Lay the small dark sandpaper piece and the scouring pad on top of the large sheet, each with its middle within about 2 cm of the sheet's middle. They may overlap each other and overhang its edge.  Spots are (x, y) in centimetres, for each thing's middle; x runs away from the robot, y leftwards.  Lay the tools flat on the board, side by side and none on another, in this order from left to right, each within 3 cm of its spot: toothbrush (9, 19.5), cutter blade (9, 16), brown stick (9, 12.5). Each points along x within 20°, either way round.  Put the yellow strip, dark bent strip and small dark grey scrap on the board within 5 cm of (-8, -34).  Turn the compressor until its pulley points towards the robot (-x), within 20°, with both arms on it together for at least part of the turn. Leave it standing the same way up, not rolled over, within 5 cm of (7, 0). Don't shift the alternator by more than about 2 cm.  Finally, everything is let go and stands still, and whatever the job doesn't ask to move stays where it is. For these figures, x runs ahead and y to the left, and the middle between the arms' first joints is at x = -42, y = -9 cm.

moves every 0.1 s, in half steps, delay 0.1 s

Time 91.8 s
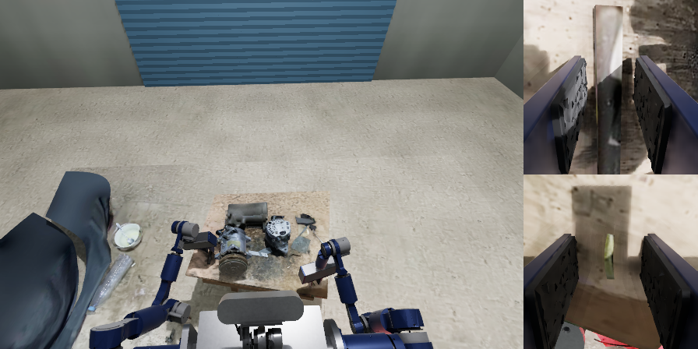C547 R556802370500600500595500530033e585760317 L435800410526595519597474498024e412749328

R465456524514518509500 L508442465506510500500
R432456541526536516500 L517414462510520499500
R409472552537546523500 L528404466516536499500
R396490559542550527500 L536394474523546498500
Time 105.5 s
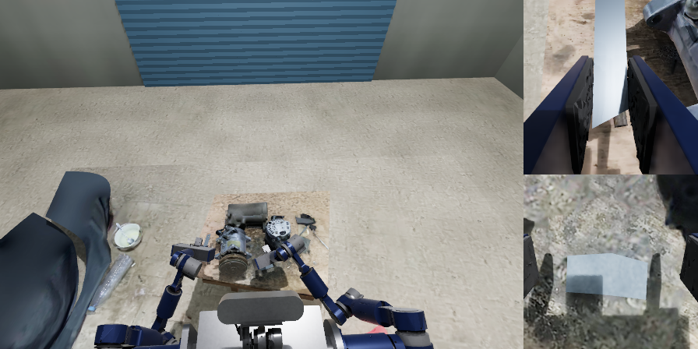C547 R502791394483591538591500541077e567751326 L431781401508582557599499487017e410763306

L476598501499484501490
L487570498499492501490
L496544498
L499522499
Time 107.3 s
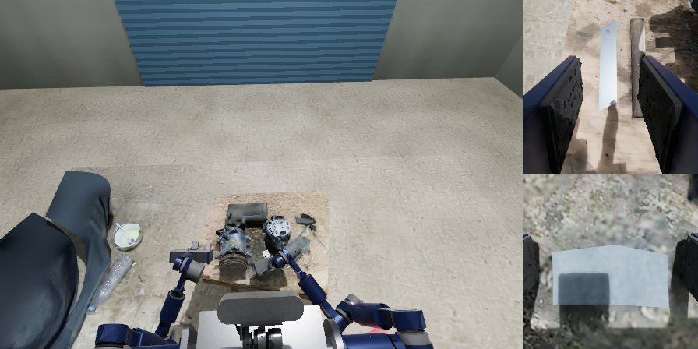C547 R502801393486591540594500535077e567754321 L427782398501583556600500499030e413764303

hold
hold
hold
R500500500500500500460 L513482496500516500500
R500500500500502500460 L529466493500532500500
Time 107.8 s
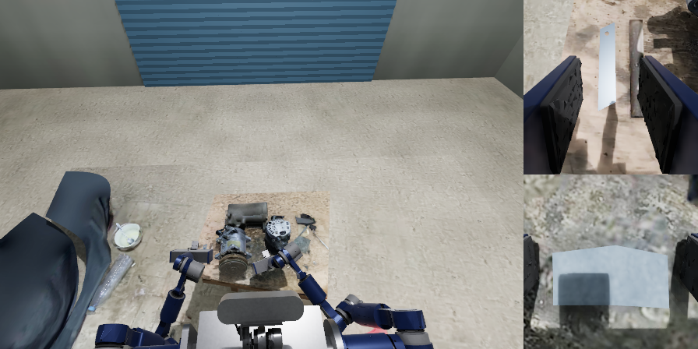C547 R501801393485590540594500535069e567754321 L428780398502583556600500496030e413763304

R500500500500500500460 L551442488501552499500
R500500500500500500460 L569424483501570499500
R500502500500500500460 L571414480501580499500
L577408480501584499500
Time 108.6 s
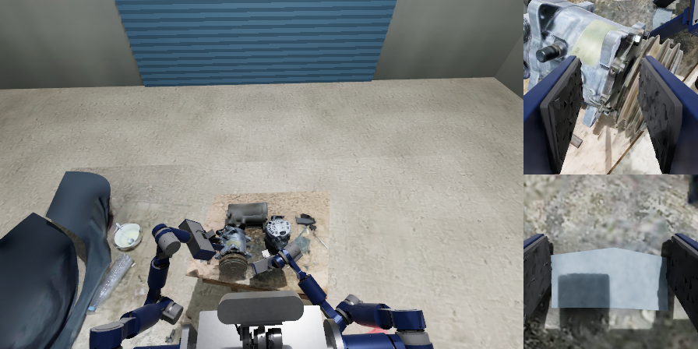C547 R501801394485590540594500535061e567754321 L456749391550582529549500413030e406747332

L516480496500516500500
L503494500
hold
hold
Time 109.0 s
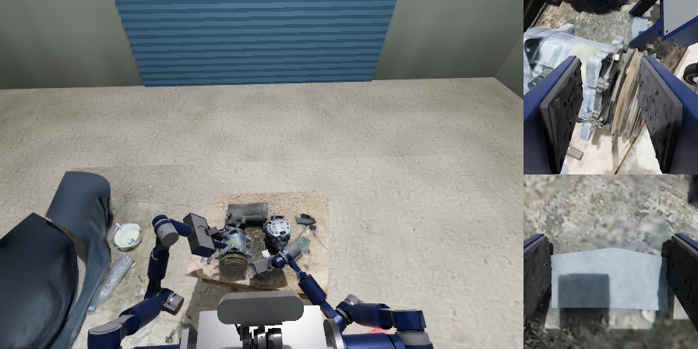C547 R501801394485590540594500535061e567754321 L459746390554581522539500408030e407742336

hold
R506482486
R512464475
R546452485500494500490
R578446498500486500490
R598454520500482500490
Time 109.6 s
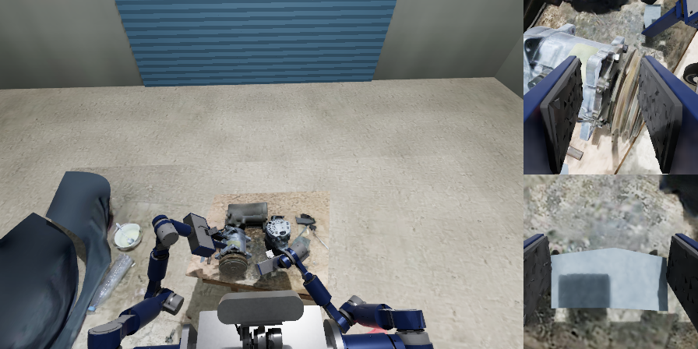C547 R508794390484591539592500538061e572755322 L459746390554581522539500408030e407742336

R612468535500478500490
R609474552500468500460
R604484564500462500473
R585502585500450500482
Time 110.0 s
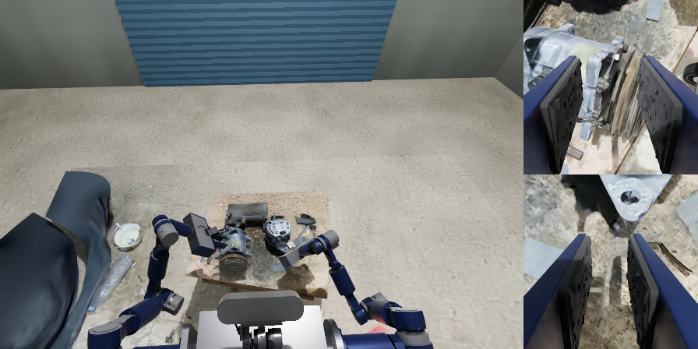C547 R531787398476591534582500558009e589755327 L459746390554581522539500408030e407742336

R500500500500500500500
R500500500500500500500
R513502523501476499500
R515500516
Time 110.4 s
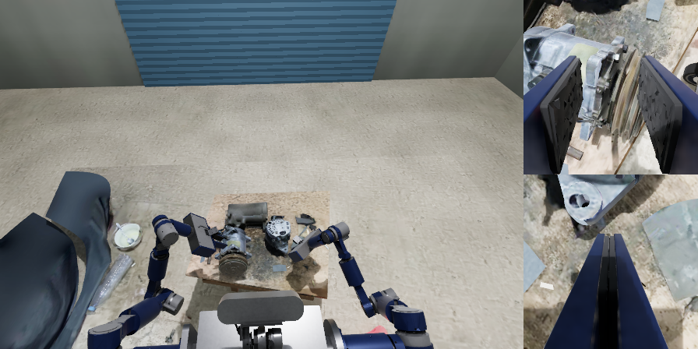C547 R537787405472591531572499570000e597752331 L459746390554581522539500408030e407742336

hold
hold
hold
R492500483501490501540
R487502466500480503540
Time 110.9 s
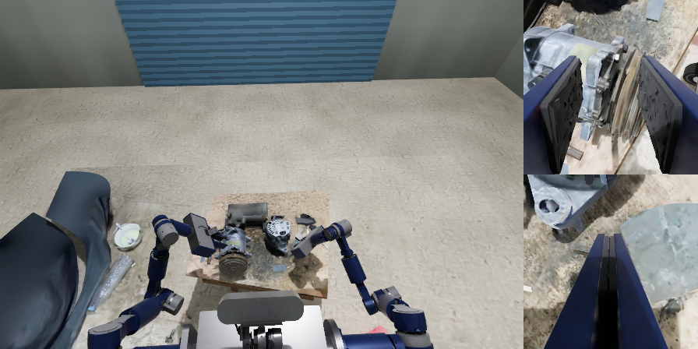C547 R537787406471591531570499571009e599751332 L459746390554581522539500408030e407742336

R476506451501464504530
R465508442503448506508
R459510448501440507500
R456508459501436507500
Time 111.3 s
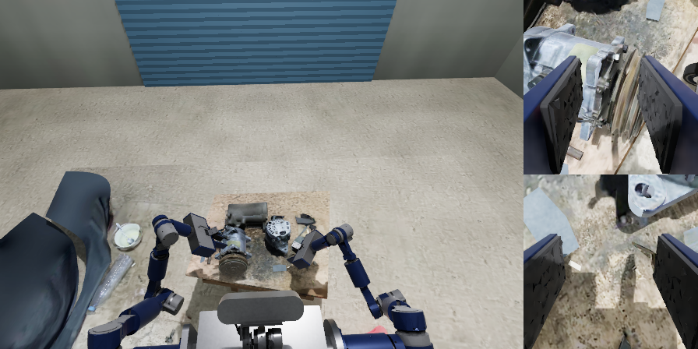C547 R531789394460589520544500590047e602752330 L459746390554581522539500408030e407742336

R460508472501440507500
R462506483501446507500
R473504489501462504500
R482502495500476503500
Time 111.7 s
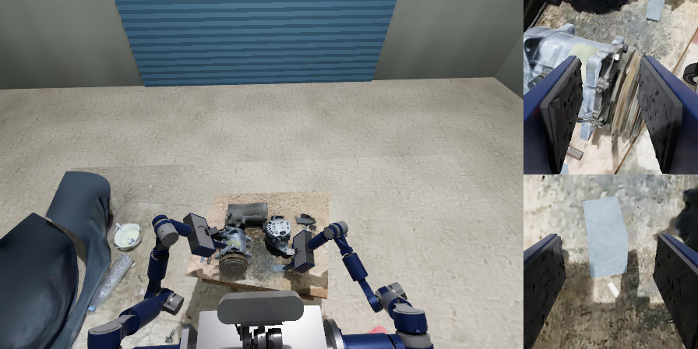C547 R523791389451587501502500600047e602748334 L459746390554581522539500408030e407742336

R490500498500488500500
hold
hold
hold
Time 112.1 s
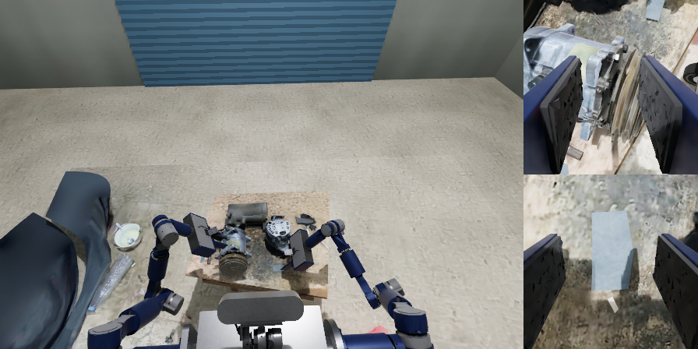C547 R521791388450587497494500600047e600747336 L459746390554581522539500408030e407742336

hold
R500522503
R500546503
R500542503
R501530501
R500520500
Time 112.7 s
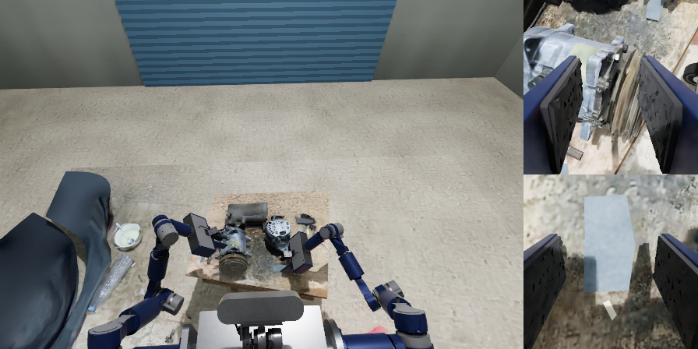C547 R521798389451587497494500600047e600748335 L459746390554581522539500408030e407742336

R500514500
R500512500
R500510500
R500506500
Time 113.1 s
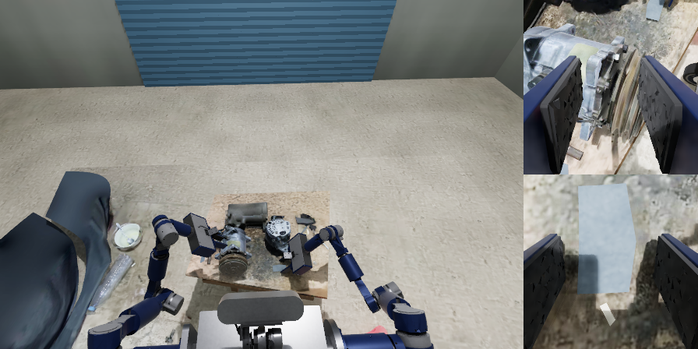C547 R521801389450587497494500600047e600749334 L459746390554581522539500408030e407742336

hold
hold
hold
R500500500500500500460
R500500500500500500460
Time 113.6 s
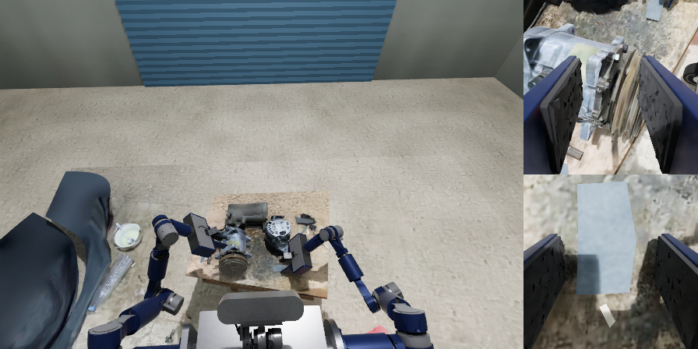C547 R521801389450587498494499600038e600749334 L459746390554581522539500408030e407742336

R500500500500500500472
R500500500500500500472
R500500500500500500472
hold
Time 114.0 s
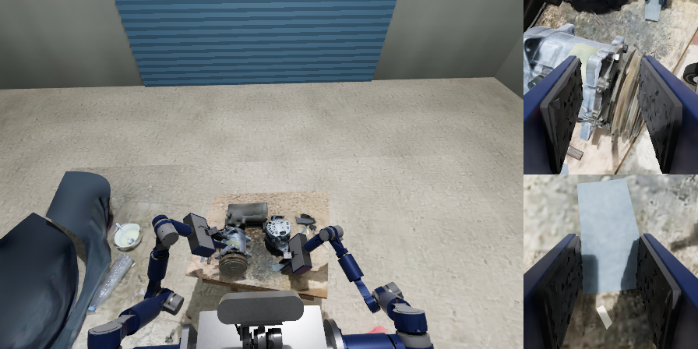C547 R521801389450587498494499600028e600749334 L459746390554581522539500408030e407742336

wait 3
R520494501
R538486503
R566476509500506500490
R586468516500512500490
R585470544500538500490
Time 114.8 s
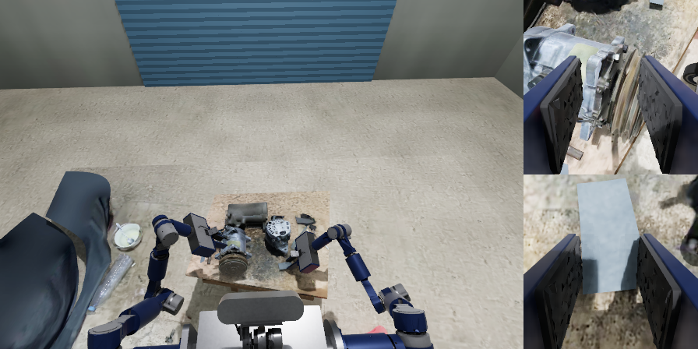C547 R531797391450587499497499600029e606749333 L459746390554581522539500408030e407742336

R578474566500560500490
R559478587500554500490
R543484602500546500490
R525506586500532500490
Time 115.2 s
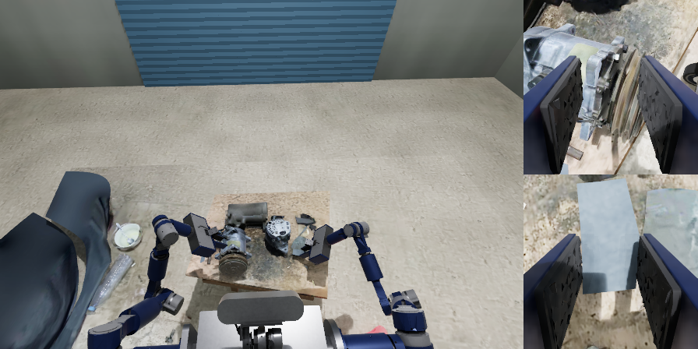C547 R547793405453587517534500594029e612748331 L459746390554581522539500408030e407742336

R515528566500518500490
R506530536500508500490
R501530507
R500516500
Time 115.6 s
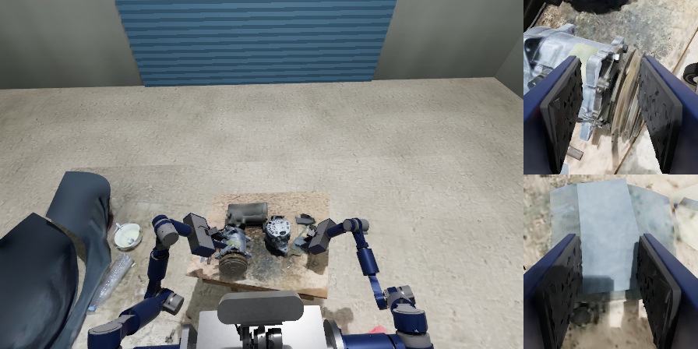C547 R550797417456587523546500589029e608747335 L459746390554581522539500408030e407742336

hold
hold
hold
R500498500500500500522
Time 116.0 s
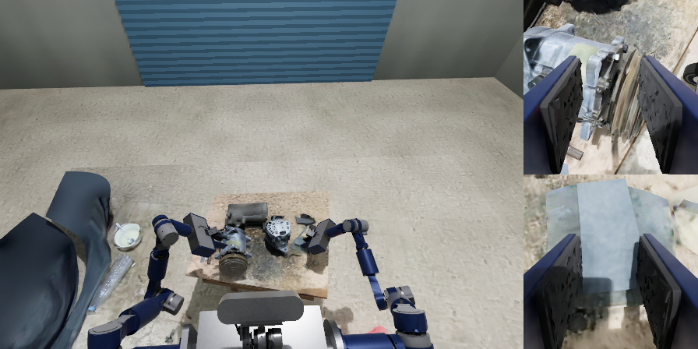C547 R549798417456587523546500589028e608747335 L459746390554581522539500408030e407742336

R500498500500500500522
R500478503500502500515
R503454506
R524458546505524506500
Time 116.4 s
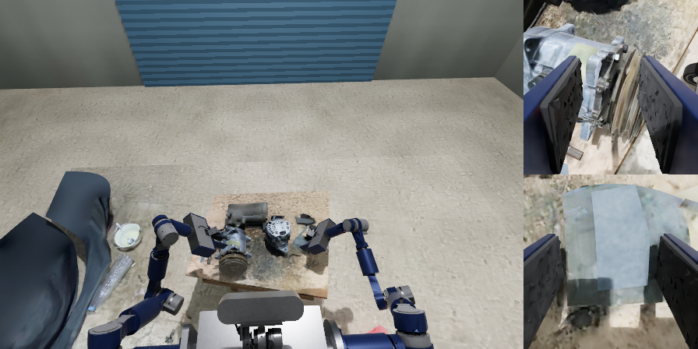C547 R549795417456587523546500589050e608747335 L459746390554581522539500408030e407742336

R542468586510546510500
R550488598510552510500
R553504601510554510500
R540504575508540509500
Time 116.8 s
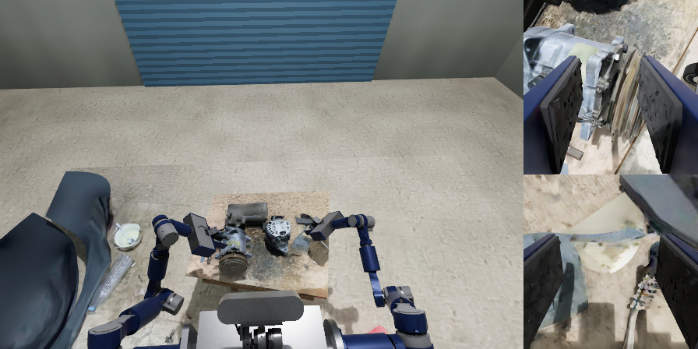C547 R559789435461582542573499569049e606747336 L459746390554581522539500408030e407742336

R524502549507526504500
R511502523503512503500
R501500504
hold
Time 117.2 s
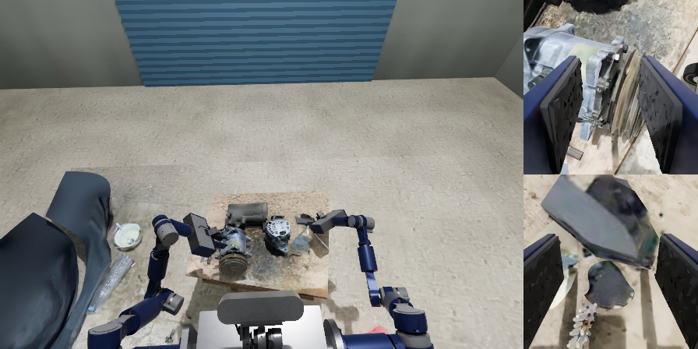C547 R563790444466579552583500555049e603747336 L459746390554581522539500408030e407742336

hold
hold
R500504500508510503500
R501506499515518508500
R502524496517520509500
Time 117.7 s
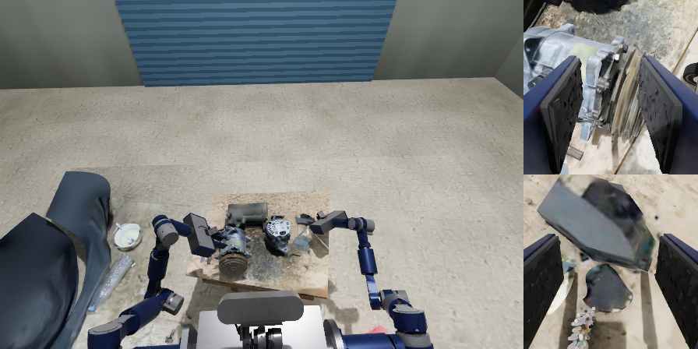C547 R563790445467576556586499551049e603750333 L459746390554581522539500408030e407742336

R500542494518522508500
R500536497519522509500
R502534493518522511500
R501520499511514506500
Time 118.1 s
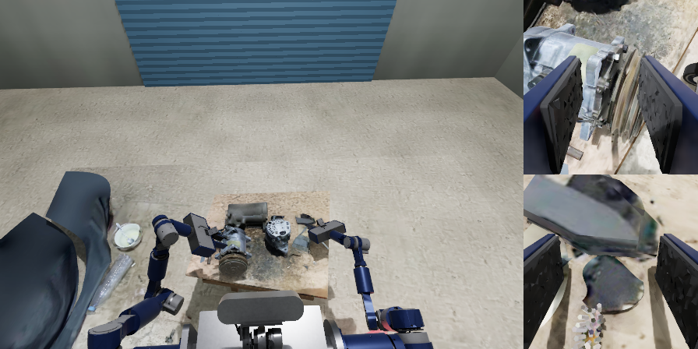C547 R563797444472564571593499537049e599759320 L459746390554581522539500408030e407742336

R500516497
R500508500
R500510500
R500506500
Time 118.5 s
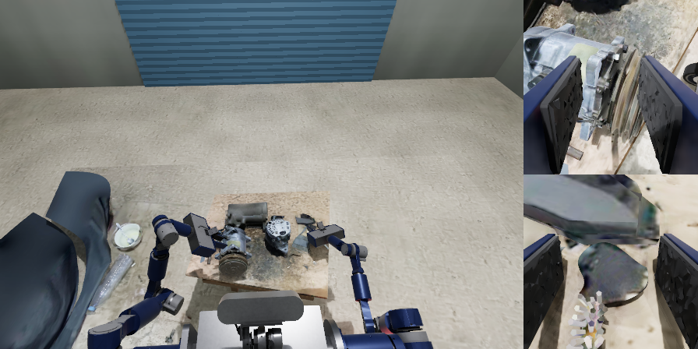C547 R564800444474561575595500533049e597761316 L459746390554581522539500408030e407742336

hold
hold
hold
R500500500500500500460
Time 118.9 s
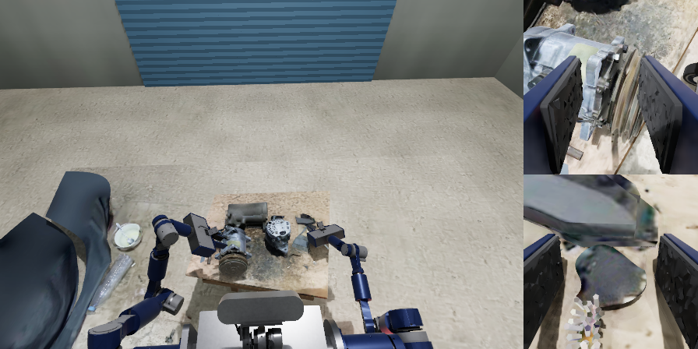C547 R564800444474561575595499533049e597761316 L459746390554581522539500408030e407742336

R500500500500500500460
R500500500500500500473
R500500500500500500473
R500500500500500500473
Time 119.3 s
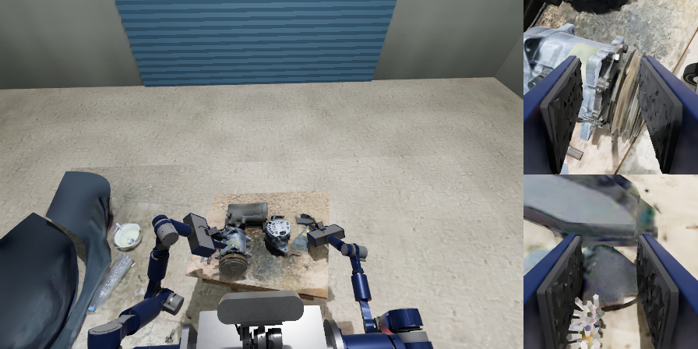C547 R564800444475561575595499533027e597761316 L459746390554581522539500408030e407742336

hold
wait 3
R499482493
R498466486
R477458461500482500490
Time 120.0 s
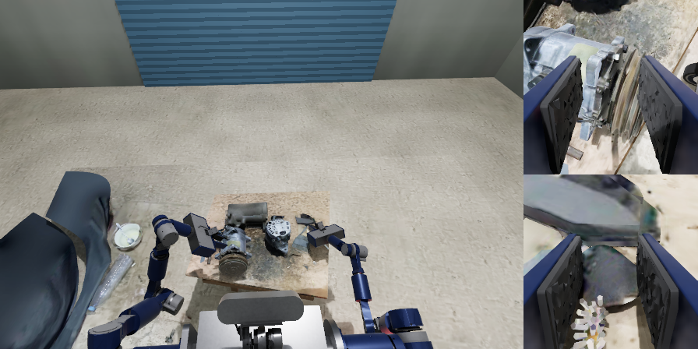C547 R563798443474561575594500533027e598761315 L459746390554581522539500408030e407742336

R460452439500466500490
R442468426500454500490
R429484418500444500490
R440510433500454500490
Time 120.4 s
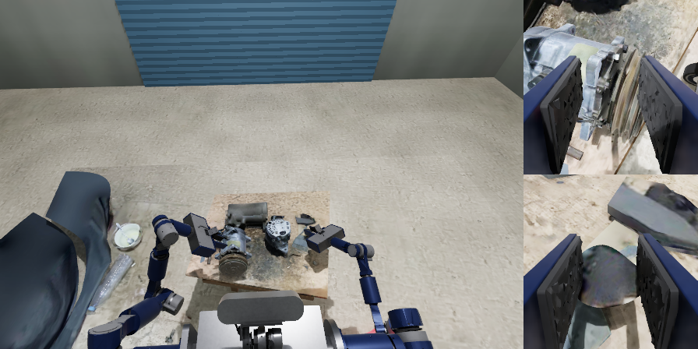C547 R553790429454561565582500558027e607761313 L459746390554581522539500408030e407742336

R456528450500466500490
R480530475500484500490
R496528496
R500516500
